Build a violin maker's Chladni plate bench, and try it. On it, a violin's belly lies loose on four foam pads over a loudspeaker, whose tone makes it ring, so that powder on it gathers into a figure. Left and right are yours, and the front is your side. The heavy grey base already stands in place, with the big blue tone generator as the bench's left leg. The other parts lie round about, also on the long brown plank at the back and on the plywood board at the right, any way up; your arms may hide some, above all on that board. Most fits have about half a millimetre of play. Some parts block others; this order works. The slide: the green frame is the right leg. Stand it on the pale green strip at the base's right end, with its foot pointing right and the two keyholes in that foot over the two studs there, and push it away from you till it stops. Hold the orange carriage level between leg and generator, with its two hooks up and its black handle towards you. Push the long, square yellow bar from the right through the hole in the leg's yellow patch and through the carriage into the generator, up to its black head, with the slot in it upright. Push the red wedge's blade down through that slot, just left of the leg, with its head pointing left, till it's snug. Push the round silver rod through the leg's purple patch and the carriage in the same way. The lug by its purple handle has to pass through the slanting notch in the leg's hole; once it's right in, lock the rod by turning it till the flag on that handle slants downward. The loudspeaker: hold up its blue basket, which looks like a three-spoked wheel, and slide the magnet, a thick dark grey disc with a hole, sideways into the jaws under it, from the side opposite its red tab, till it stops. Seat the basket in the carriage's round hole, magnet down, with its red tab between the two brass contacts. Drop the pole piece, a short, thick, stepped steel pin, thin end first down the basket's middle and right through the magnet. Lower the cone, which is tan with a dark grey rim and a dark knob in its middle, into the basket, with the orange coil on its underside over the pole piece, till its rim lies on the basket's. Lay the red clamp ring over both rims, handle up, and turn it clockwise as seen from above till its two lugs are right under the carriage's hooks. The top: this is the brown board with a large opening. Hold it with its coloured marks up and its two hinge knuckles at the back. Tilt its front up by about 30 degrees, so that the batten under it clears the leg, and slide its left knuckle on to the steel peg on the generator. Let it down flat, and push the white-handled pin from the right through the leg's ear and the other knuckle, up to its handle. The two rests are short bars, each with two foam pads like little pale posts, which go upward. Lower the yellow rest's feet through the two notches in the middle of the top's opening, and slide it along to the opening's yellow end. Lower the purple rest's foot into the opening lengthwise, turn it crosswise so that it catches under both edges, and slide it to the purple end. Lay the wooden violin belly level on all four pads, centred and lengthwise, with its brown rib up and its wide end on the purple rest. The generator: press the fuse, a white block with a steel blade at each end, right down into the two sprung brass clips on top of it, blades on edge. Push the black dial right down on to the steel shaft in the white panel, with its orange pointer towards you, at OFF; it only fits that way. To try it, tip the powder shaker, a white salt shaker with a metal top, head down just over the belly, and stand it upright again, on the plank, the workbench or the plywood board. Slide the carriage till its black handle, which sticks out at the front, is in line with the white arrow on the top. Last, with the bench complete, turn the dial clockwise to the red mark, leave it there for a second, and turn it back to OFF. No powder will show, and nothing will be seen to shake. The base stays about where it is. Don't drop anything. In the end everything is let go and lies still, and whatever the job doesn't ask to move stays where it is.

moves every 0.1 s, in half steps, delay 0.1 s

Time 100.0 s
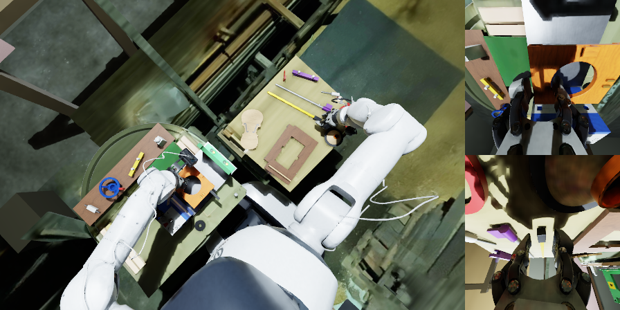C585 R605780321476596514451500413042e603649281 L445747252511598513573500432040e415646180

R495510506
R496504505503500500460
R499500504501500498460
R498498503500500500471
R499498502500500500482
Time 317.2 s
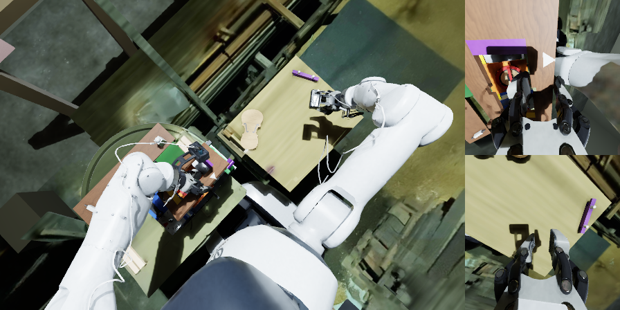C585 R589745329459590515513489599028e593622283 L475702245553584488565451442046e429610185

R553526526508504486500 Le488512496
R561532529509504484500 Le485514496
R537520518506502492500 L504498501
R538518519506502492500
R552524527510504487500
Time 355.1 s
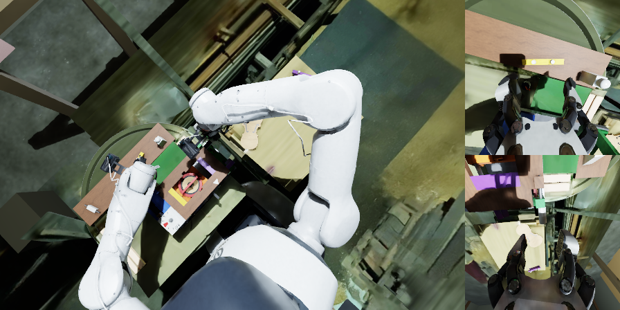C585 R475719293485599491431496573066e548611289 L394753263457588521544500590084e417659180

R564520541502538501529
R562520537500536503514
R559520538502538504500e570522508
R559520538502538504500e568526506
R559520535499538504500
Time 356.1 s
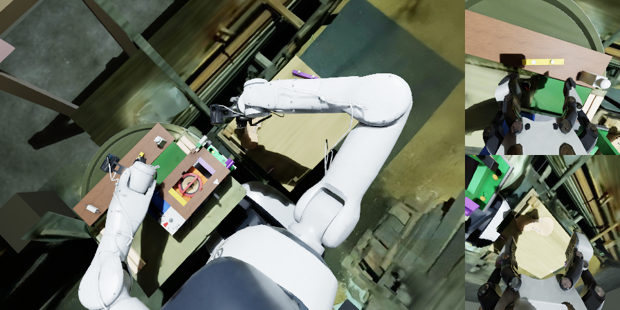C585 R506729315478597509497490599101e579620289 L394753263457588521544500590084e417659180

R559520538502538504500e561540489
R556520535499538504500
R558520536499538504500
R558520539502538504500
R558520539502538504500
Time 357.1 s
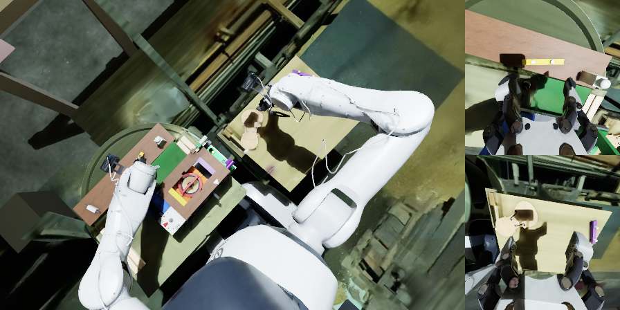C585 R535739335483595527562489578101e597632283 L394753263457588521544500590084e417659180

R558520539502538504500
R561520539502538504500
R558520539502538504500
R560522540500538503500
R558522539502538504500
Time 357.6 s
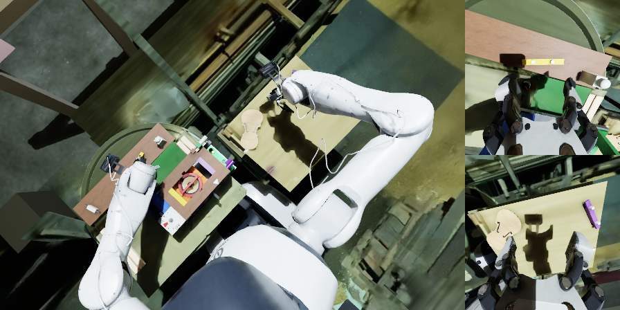C585 R548743344489594532583491555101e599634282 L394753263457588521544500590084e417659180

R560520540503538502500
R559520538500538503500
R557522538502538504500
R557522541502538504500
R558522539502538504500
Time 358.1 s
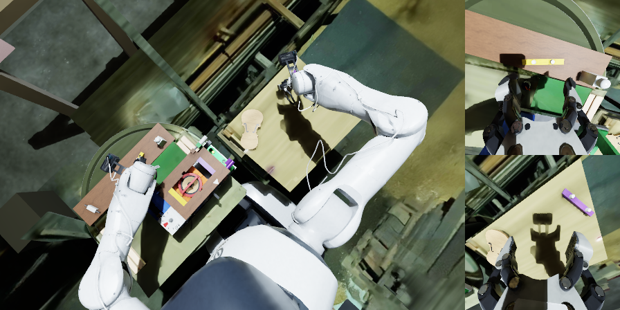C585 R565749355499593536598493520101e601642282 L394753263457588521544500590084e417659180

R557520541502538504500
R554518541502538504500
R530512523502522504500
R525510519502518504500
R533512523500524503500
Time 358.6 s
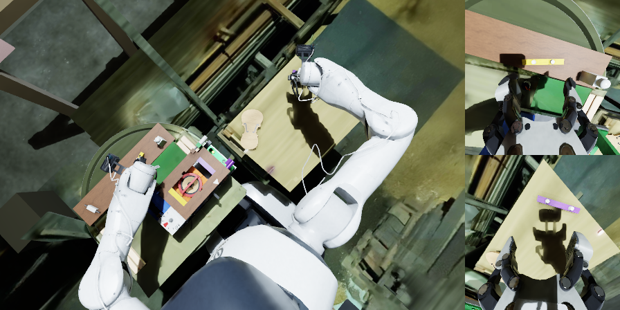C585 R576753363506593537600496493101e602651282 L394753263457588521544500590084e417659180

R535512524500524503500
R513506515500514503500
R513504512500512503500
R513506512500512503500
R516506512502512501500
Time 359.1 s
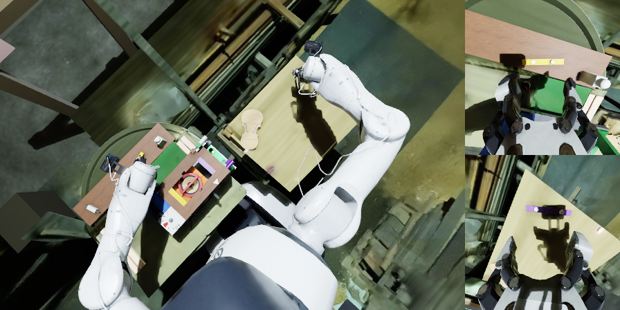C585 R583755367511592536598497479101e601658281 L394753263457588521544500590084e417659180

R510506510500510503500
R510504507500508503500
R510502507500508503500
R510502507500508500500
R508504509500508500500
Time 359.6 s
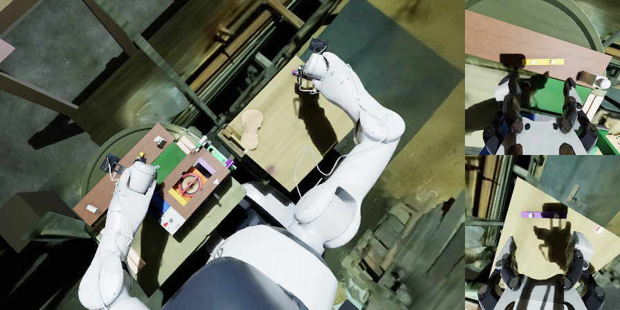C585 R585756369512592536596498472101e600661281 L394753263457588521544500590084e417659180

R504504505
hold
hold
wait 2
L487524508502500501506
L479544514502500501506
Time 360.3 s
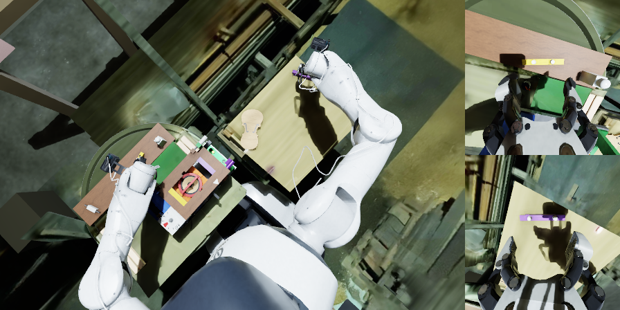C585 R586756370513592536595499469101e600663281 L393754264457588522545499590086e418660181

L481550508
L489530504
L489522502
L489524504
L492524504
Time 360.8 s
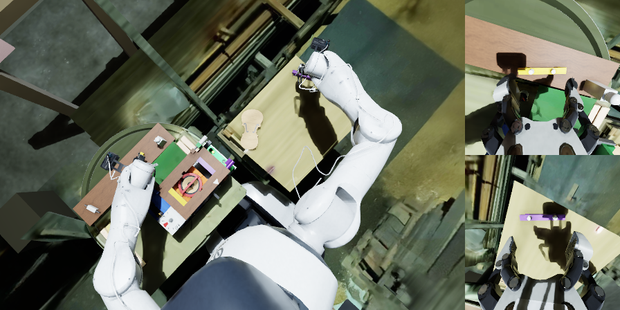C585 R586757370513592536595499469101e600663281 L389762266457588522544500590089e423665185

L493520502
L495516504
L497512500
L497512500
L496514502e515502514
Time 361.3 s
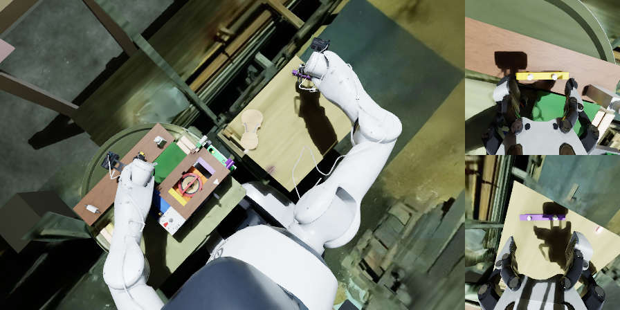C585 R586757370513592536595499469101e600663281 L387765266457588522544500590089e427668187

L496516502e519504515
L492506504
L496502502500500503460
L503502500502500501460
L503502500500500500460
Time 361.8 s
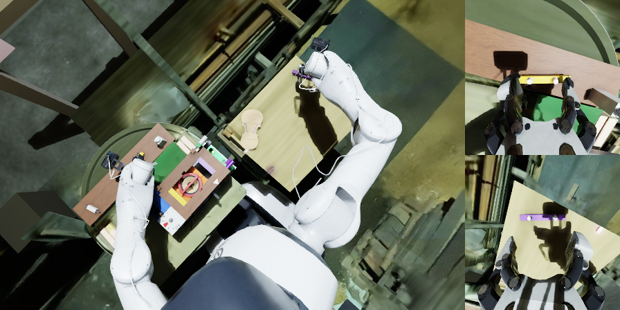C585 R586757370513592536595499469101e600663281 L386767267456587522544500590060e430668189

L501502498498500499460
L501502498500500500460
L503502500500500500460
hold
hold
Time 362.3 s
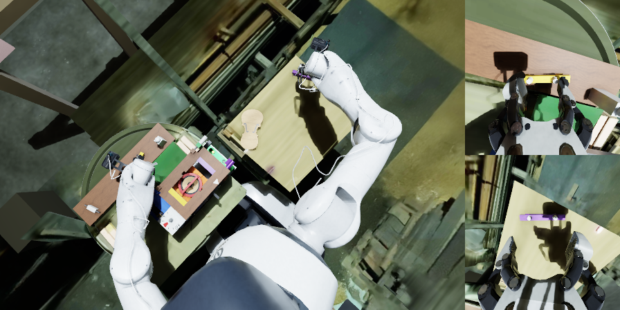C585 R586757370513592536595499469101e600663281 L386767267456587522544500590060e429668189

hold
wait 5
L503472500
L503442500
L509412504503514502490
L523402500503524502490
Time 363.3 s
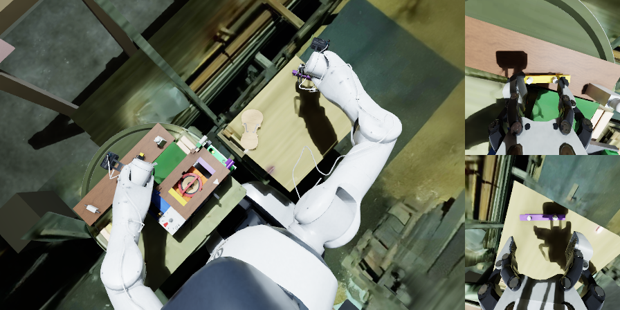C585 R586757370513592536595499469101e600663281 L388761266457588521545501589060e424663186

L539404495502534501490
L546404495502538501490
L547408491502538501490
L547410491503540502490
L548416489502540501490
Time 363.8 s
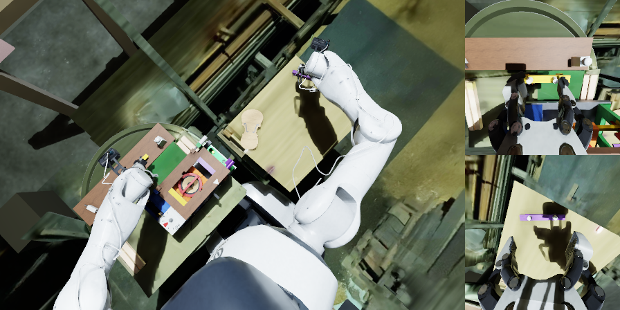C585 R586757370513592536595499469101e600663281 L400739264466588534570500572060e412642176

L547420488502538501490
L547424488503538502490
L547428488502538501490
L547436488502538501490
L544440488502536504490
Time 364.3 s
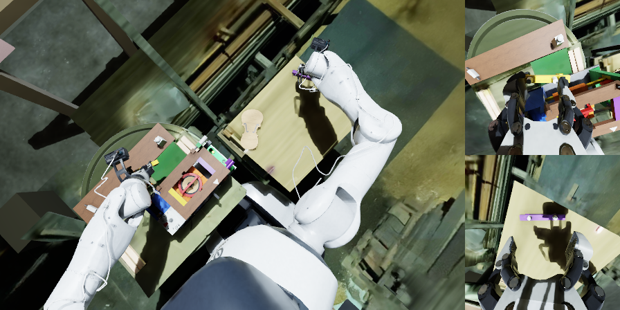C585 R586757370513592536595499469101e600663281 L415720260482587545592499539060e409624166

L547450485500536503490
L550456488502538501490
L547464488502538501490
L547470488502536501490
L548478486502536501490e494494478
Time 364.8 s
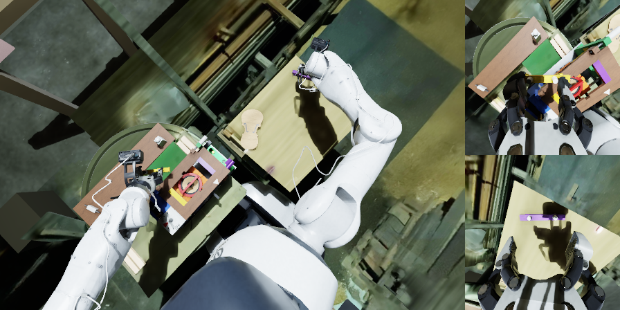C585 R586757370513592536595499469101e600663281 L427711257496587548600499510060e410616161

L548484486502538501490e493500480
L552492487503538500490
L551498486503536500490
L550502488501536498490
L550506488500538500490
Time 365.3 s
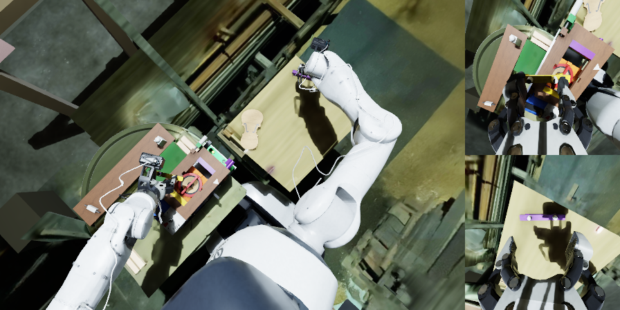C585 R586757370513592536595499469101e600663281 L442710252515587547596499472060e409615159

L550514488502538501490
L552518487502538501490e497516510
L548520486500534500490e496520512
L543518490501528498490
L533514493501522498490
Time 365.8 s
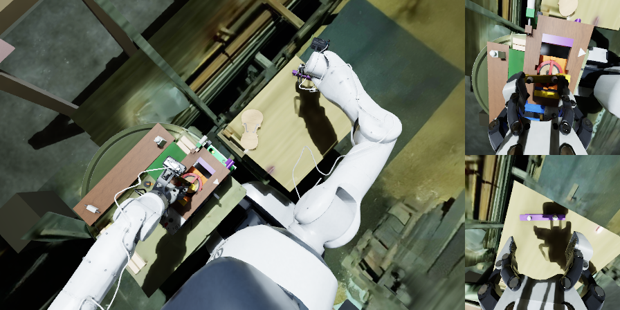C585 R586757370513592536595499469101e600663281 L454714249528587540582500443060e409617161

L518506496501512498490
L510510500500508500490
L507514500502506501490
L508516499502506501490
L508514499500506500490
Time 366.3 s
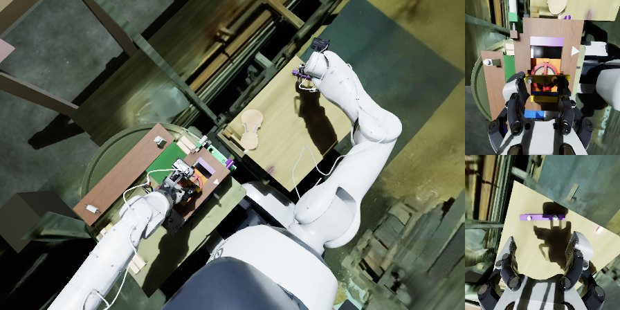C585 R586757370513592536595499469101e600663281 L457718248531587538577500437060e410619164

L508512499501506498490
L507510500501506498490
L507512498
L504508501
hold
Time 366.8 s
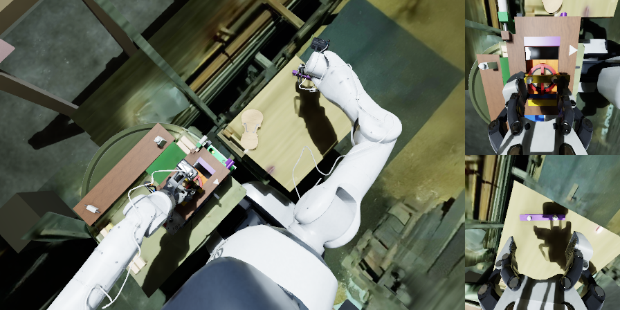C585 R586757370513592536595499469101e600663281 L459721247533587537575499434060e410621165

hold
L498498503
hold
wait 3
L500504500500502500490
L500510500
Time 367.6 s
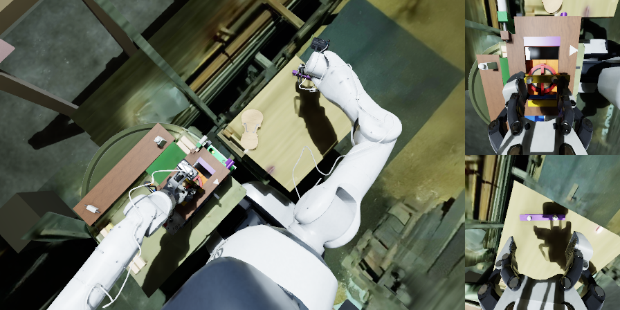C585 R586757370513592536595499469101e600663281 L459721248533587537575500434060e410621166

L500514500
L503514500
L503508500
hold
hold
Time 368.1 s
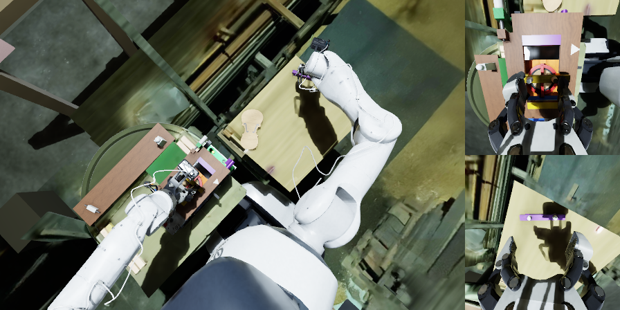C585 R586757370513592536595499469101e600663281 L459723248533587536574500433060e410622167

hold
L500506500
L500512500
L500514500
L500514500
L500508500
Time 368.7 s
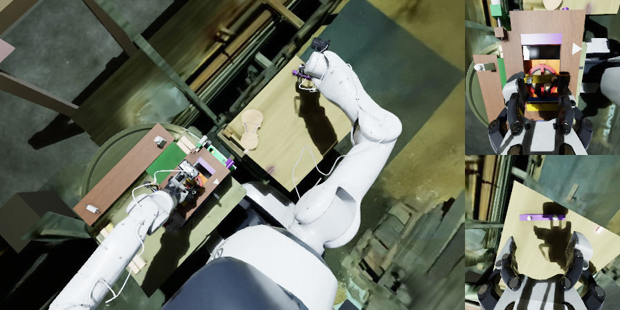C585 R586757370513592536595499469101e600663281 L459726248533587537574500433060e410623167

hold
hold
hold
L501500498499498502490
L502500497499496502490
L502500494499492502490
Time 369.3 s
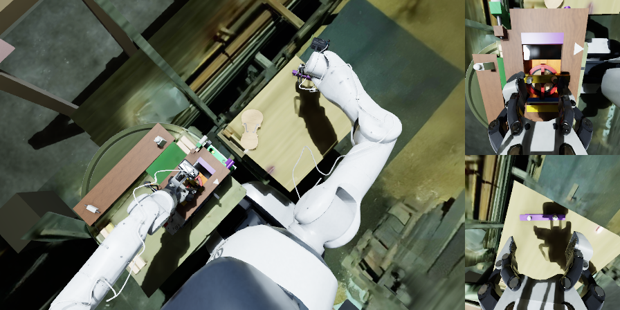C585 R586757370513592536595499469101e600663281 L459726248533587537575500434060e410624168

L500500493500488500490
L496500495500492500490
L497500498
L494500498
L492500497498504499490
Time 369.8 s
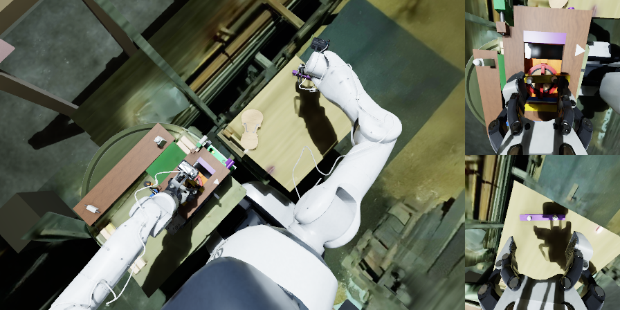C585 R586757370513592536595499469101e600663281 L459726248530587539579500438060e410624167

L492500497500510500490
L492500497500512500490
L492500494499506502490
L490500493
L493500492
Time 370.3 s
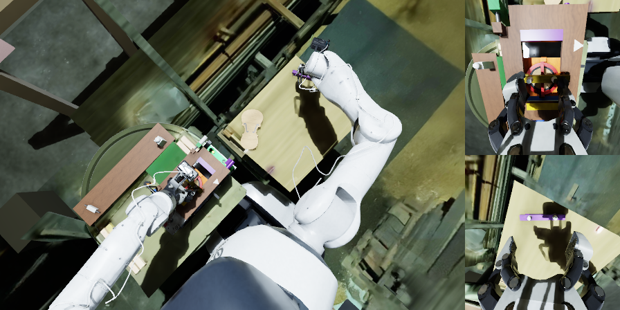C585 R586757370513592536595499469101e600663281 L458726247533587536574500433060e409624166

L495500496
hold
hold
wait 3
L498500499500500500520
L498500499500500500520
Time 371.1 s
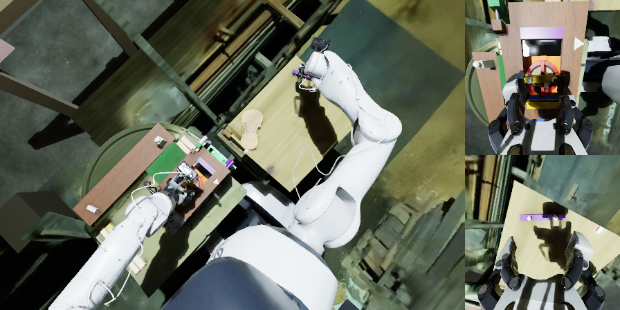C585 R586757370513592536595499469101e600663281 L457726246532587536575500433061e409623166

L498500499500500500517
hold
hold
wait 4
L520494520
L539492542
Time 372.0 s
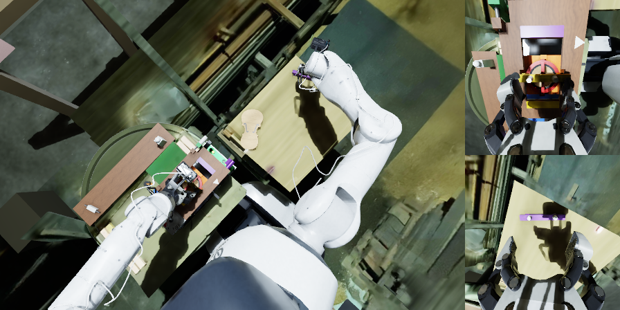C585 R586757370513592536595499469101e600663281 L458726247532588536575500434078e411623168

L544492548498502503460
L538496539492502507460
L524502521482500517460
L523506500473502522460e540498556
L506506502474502528466e544500554
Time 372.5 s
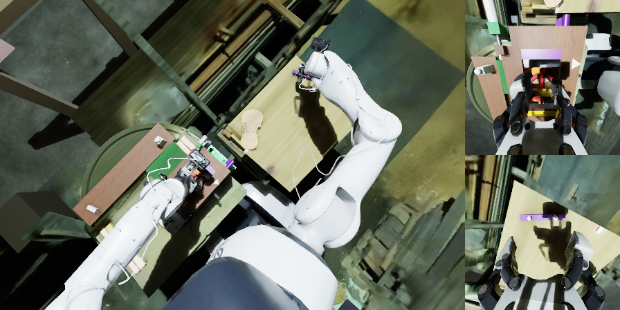C585 R586757370513592536595499469101e600663281 L465725253524593526574500433028e418623179

L506506502475500523482
L508508499473500525500
L504506501472500527500
L505514504482500517500
L502522507494500508500
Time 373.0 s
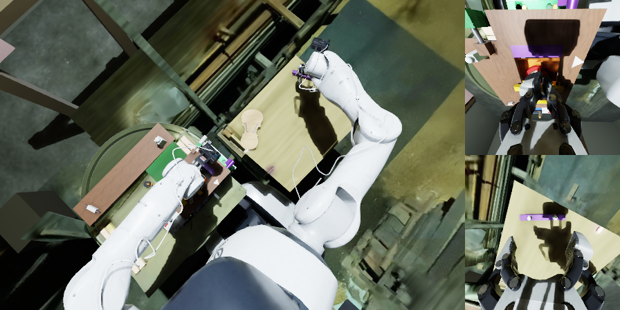C585 R586757370513592536595499469101e600663281 L466727252502600503574500433000e430623192

L494528495e496528505
L493526490e487528498
L487516478
L480506470
L473502467
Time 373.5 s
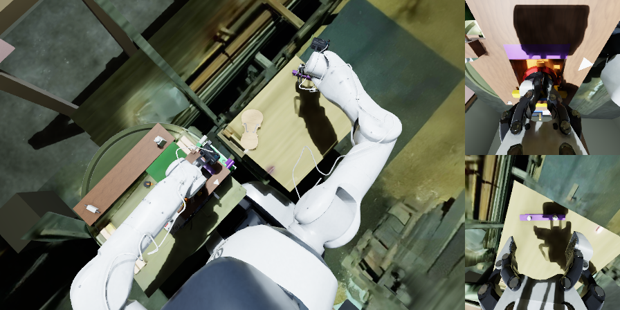C585 R586757370513592536595499469101e600663281 L463732250500600501574501433000e429627193

L473500472
L482500481
L487502485
L488502486
L488500486
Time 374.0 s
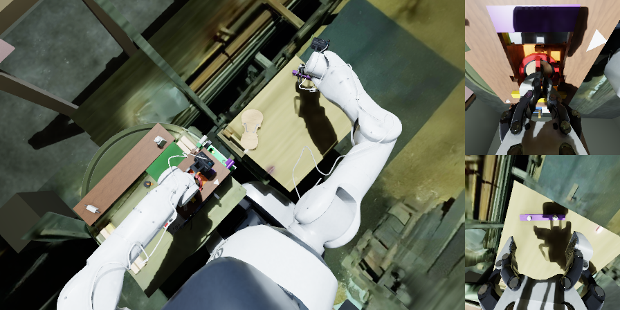C585 R586757370513592536595499469101e600663281 L458732243500600500574500433000e424625188

L488500489e485506486
L492500494e487508490
L496502492
L496502489
L493502490
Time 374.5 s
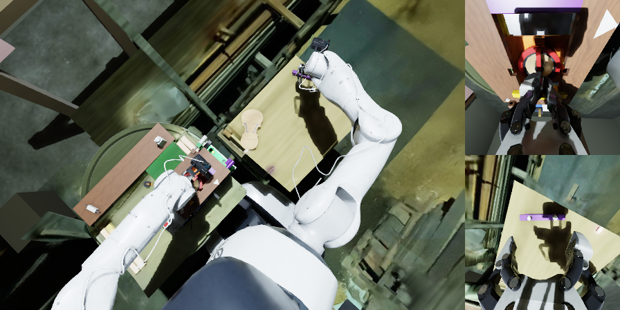C585 R586757370513592536595499469101e600663281 L456732241500600501574501433000e422625186

L495502494
hold
hold
hold
L506478505
L513454512
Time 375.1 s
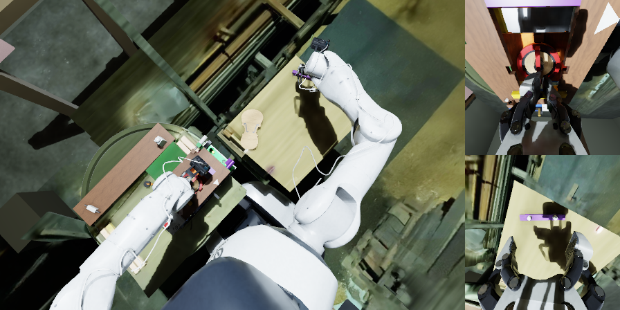C585 R586757370513592536595499469101e600663281 L455732240500600500574500433000e421624184

L515430517
L510418513
L484438498515500494500e462478444
L459462484528498489500e434494405
L449482468532492484500
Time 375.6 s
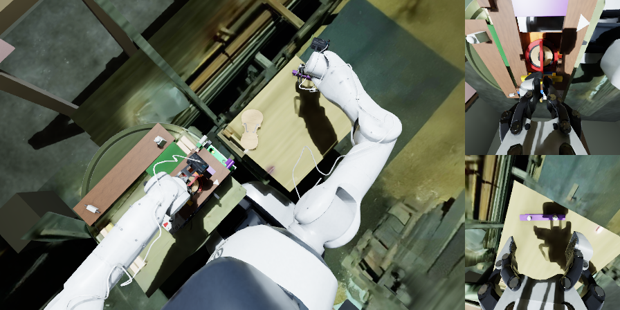C585 R586757370513592536595499469101e600663281 L452716241503599510575505434000e417618174

L449490464532492484500
L445494463532494484500
L445494463532494484500
L445494463532492484500
L445496463532492484500e483552361
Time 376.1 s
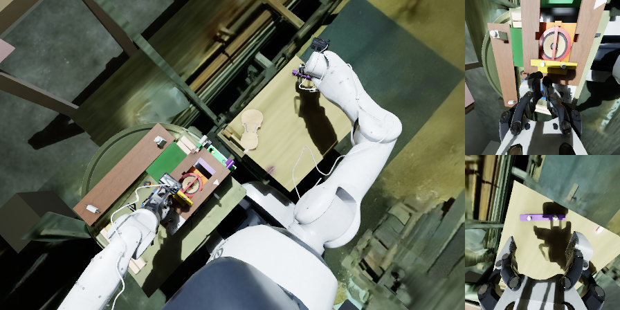C585 R586757370513592536595499469101e600663281 L439714234513592538579513440000e405622145

L445498463532492481500e496558364
L447496464532490481500
L444496465532490484500
L445498463532492484500
L441498462532492481500
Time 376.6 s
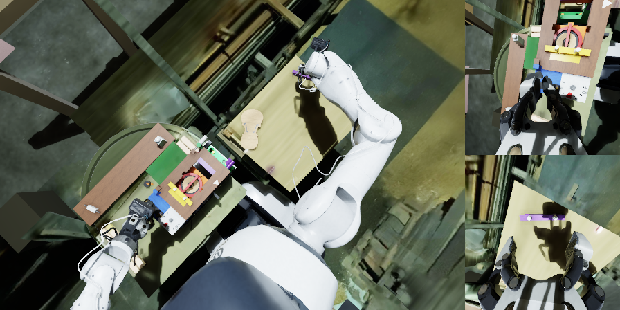C585 R586757370513592536595499469101e600663281 L424712225523571567585520450000e407633112

L435498463531490483500
L435500463532490484500
L438500463532490484500
L433502462529490485500
L435502463529490485500
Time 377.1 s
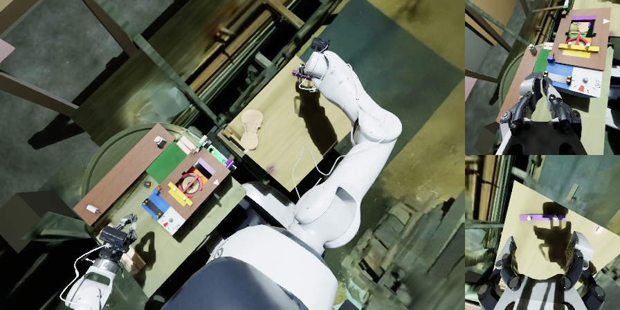C585 R586757370513592536595499469101e600663281 L409709217527543586590520462000e413640099

L460506477516494492500
L464508478513494492500
L463496479522496491500
L458506476519494492500
L477506487509498494500e498514503
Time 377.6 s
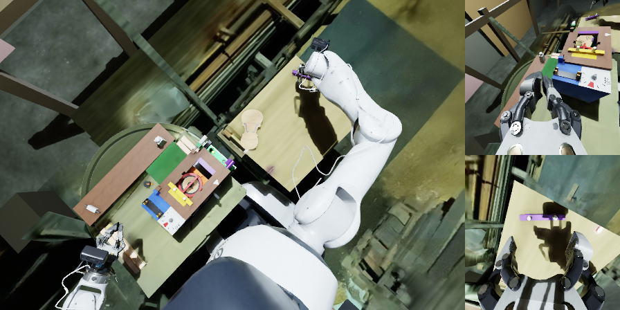C585 R586757370513592536595499469101e600663281 L400708211525525594593519470000e413642098

L482504491506498495500e499514502
L479498491511496496500
L478502489510496497500
L485502493508498496500
L486502492505500496500
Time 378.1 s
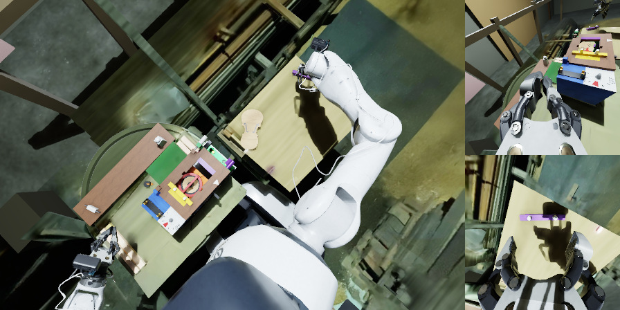C585 R586757370513592536595499469101e600663281 L395708209524515596595518473000e412644099

L486502492505500496500
L485502493507498498500
L489502494507498498500
L494502498
L497502500
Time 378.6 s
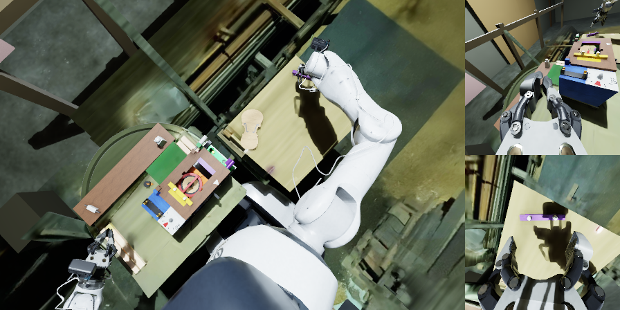C585 R586757370513592536595499469101e599664281 L392708207523509597595517475000e411645101

hold
hold
R503526510502502501507
R505548516503502500507
R500542507
R498532509
